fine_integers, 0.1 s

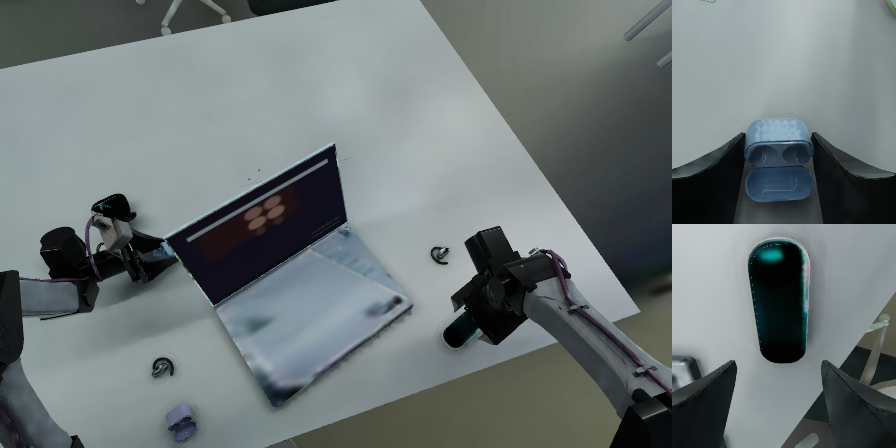R 299 -288 71, 13 -14 -98, -78 -62 -2, 63. L 443 353 29, 54 -83 -15, -83 -55 8, 48. Camera 64 -19 895, 47 0 -88, 4 -100 1
29886,-28811,7054,27591,-13306,2718,6291,44256,35286,2852,17818,-8729,14580,4835

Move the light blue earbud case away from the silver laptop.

29888,-28810,7053,27591,-13312,2739,6348,43816,35510,2615,17863,-8524,14561,4171
